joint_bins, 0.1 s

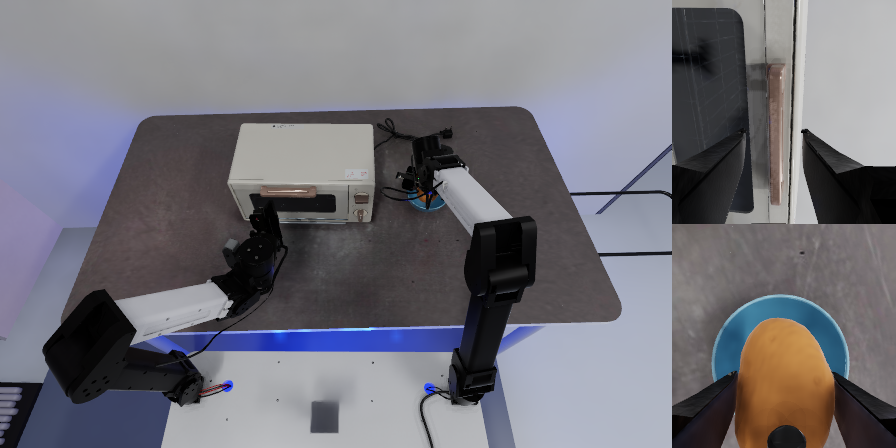R joints 10 110 90 -38 17 27, 484 -277 110, 50 -22 -84, -38 -92 2, 58. L joints -43 82 32 41 -40 -96, 357 122 191, 99 -3 -11, 11 -1 99, 36. Camera -108 -38 865, 54 1 -84, 0 -100 -2

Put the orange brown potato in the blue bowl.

127 130 131 127 127 127 128 128 128 128 128 128 128 98
